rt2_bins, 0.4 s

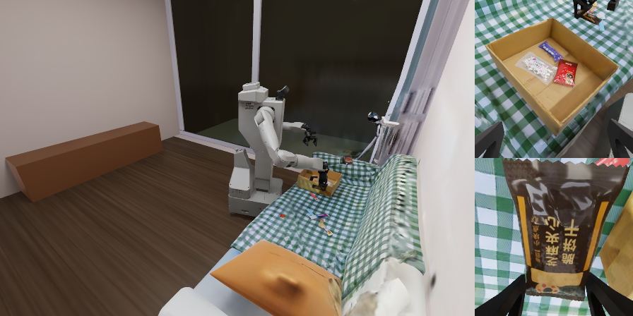R 545 -274 132, 16 -1 -99, 9 100 0, 53. L 427 193 323, 34 -75 -57, -88 -46 9, 89. Base. Camera 314 -1975 1154, -26 86 -43, 96 29 0

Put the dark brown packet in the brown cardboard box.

0 144 171 163 130 127 112 120 128 128 128 128 128 128 3 128 128 128
